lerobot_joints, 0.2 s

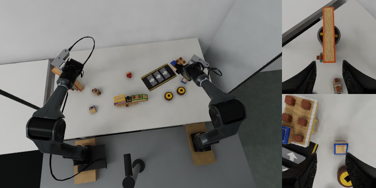R joints 7 98 -60 -11 45 55, 378 -286 76, 25 -10 -96, -67 -74 -10, 53. L joints -15 94 -76 33 65 -78, 375 337 182, 30 42 -85, 81 -58 0, 49. Camera -46 -5 908, 37 -2 -93, -9 -100 -2
{"right_j1.pos": 6.8, "right_j2.pos": 97.9, "right_j3.pos": -60.2, "right_j4.pos": -10.8, "right_j5.pos": 45.2, "right_j6.pos": 55.3, "right_grip.pos": 56, "left_j1.pos": -14.8, "left_j2.pos": 94.5, "left_j3.pos": -76.1, "left_j4.pos": 32.6, "left_j5.pos": 65.4, "left_j6.pos": -78.2, "left_grip.pos": 52}

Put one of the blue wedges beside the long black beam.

{"right_j1.pos": 6.8, "right_j2.pos": 98.4, "right_j3.pos": -59.4, "right_j4.pos": -15.4, "right_j5.pos": 47.7, "right_j6.pos": 55.3, "right_grip.pos": 55, "left_j1.pos": -14.8, "left_j2.pos": 94.5, "left_j3.pos": -76.1, "left_j4.pos": 32.6, "left_j5.pos": 65.4, "left_j6.pos": -78.2, "left_grip.pos": 52}
